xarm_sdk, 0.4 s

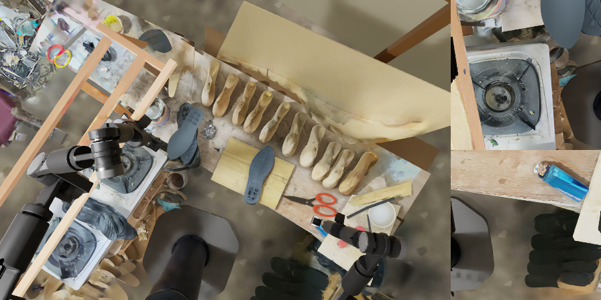R 449 -427 183, -5 0 -100, -5 -100 0, 75. L 552 244 358, 12 0 -99, -34 -94 -4, 75. Camera 535 -17 1364, 4 1 -100, 33 -94 0
right.set_servo_cartesian([449.0, -427.1, 182.7, 179.8, 3.0, -3.0])
right.set_gripper_position(848)
left.set_servo_cartesian([552.4, 244.4, 358.0, -177.7, -6.4, -20.4])
left.set_gripper_position(850)

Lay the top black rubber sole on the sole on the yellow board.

right.set_servo_cartesian([450.4, -428.9, 184.8, 179.8, 3.0, -3.0])
left.set_servo_cartesian([604.6, 149.8, 342.3, -176.5, -18.1, -10.9])
